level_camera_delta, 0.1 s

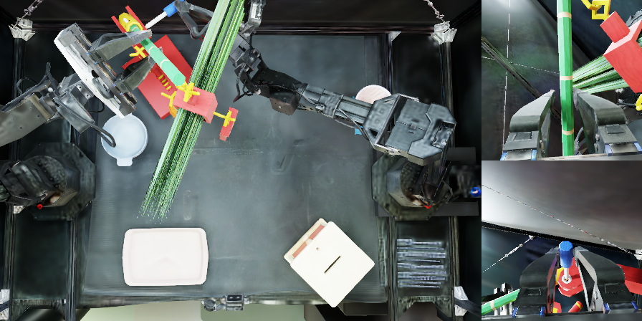R -103 686 346, -73 -32 61, -20 95 26, 16. L -123 535 209, 90 -28 34, 44 66 -61, 21. Camera 1005, 2 100 6, 100 -2 0

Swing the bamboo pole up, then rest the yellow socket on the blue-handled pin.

R496500497500500500484 L500500500500500500498
